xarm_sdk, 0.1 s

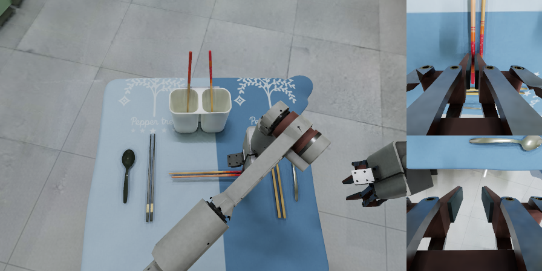R 495 -210 106, 0 0 -100, 100 0 0, 29. L 556 11 38, 0 -4 -100, 100 0 0, 5. Camera 370 145 718, 40 -4 -92, -4 -100 3
right.set_servo_cartesian([494.8, -209.5, 105.9, 179.7, -0.2, 89.9])
right.set_gripper_position(316)
left.set_servo_cartesian([555.9, 10.9, 37.9, 179.9, 2.2, 89.7])
left.set_gripper_position(49)

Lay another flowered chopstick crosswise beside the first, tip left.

right.set_servo_cartesian([494.6, -212.4, 104.9, 179.6, -0.1, 90.0])
right.set_gripper_position(331)
left.set_servo_cartesian([556.0, 12.2, 34.7, 180.0, 1.8, 89.6])
left.set_gripper_position(0)
